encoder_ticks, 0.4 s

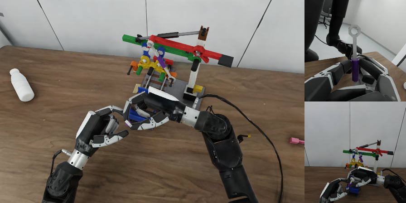R joints -36 -13 20 21 18 -7 52, 396 44 194, -72 68 -15, 60 71 36, 11, tips -7 140 175, -4 171 170, -12 129 110, -34 125 105, -51 127 109. L joints 0 3 -3 -14 -7 6 -18, 403 57 169, -2 -93 37, 92 13 36, 31, tips 53 130 170, 49 182 163, 41 132 105, 62 128 97, 78 128 96. Camera 170 -50 759, 46 6 -88, 12 -99 -1
1635,1903,2270,2285,2256,1971,2639,11,-7,140,175,-4,171,170,-12,129,110,-34,125,105,-51,127,109,2051,2078,2017,1890,1967,2116,1848,31,53,130,170,49,182,163,41,132,105,62,128,97,78,128,96

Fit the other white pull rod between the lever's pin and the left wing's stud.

1634,1904,2270,2287,2257,1970,2640,0,-7,140,175,-4,171,170,-12,129,110,-34,125,105,-51,127,109,2050,2066,2007,1881,1981,2121,1857,0,50,141,168,46,173,161,41,132,105,62,128,97,78,128,96
